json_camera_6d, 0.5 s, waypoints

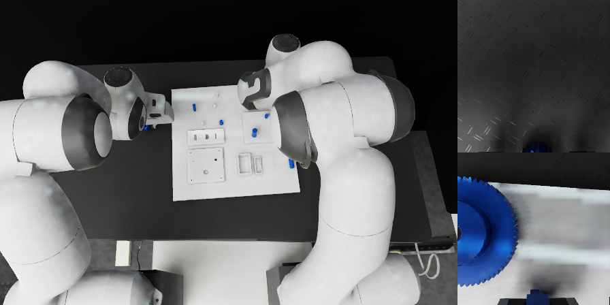R 148 -178 1162, 1 35 94, 99 -14 4, 11. L -269 -87 1144, 2 36 93, 100 -7 1, 36. Camera 1057, -1 -35 -94
{"right": {"position": [0.148, -0.178, 1.162], "rotation": [-0.147, -0.924, 0.352, 0.989, -0.142, 0.039], "gripper": 0.011}, "left": {"position": [-0.269, -0.087, 1.144], "rotation": [-0.072, -0.930, 0.361, 0.997, -0.073, 0.011], "gripper": 0.036}}

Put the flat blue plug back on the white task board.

{"right": {"position": [0.149, -0.178, 1.159], "rotation": [-0.144, -0.924, 0.353, 0.989, -0.139, 0.042], "gripper": 0.000}, "left": {"position": [-0.269, -0.086, 1.140], "rotation": [-0.074, -0.930, 0.361, 0.997, -0.074, 0.014], "gripper": 0.039}}
